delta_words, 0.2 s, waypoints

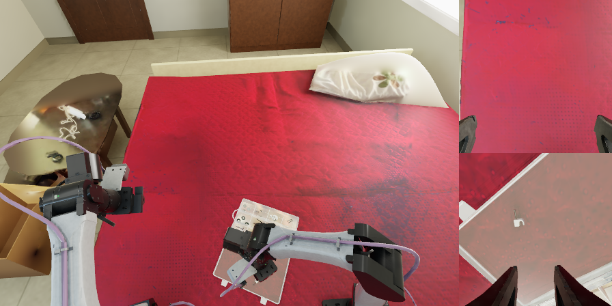R 66 826 203, 2 100 -1, -52 2 85, 27. L -316 590 323, -1 89 46, 100 -1 5, 90. Camera 907, -2 76 64, 100 3 0

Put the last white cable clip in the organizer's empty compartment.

R right 3 down 9 near 19 ccw 5 open 1
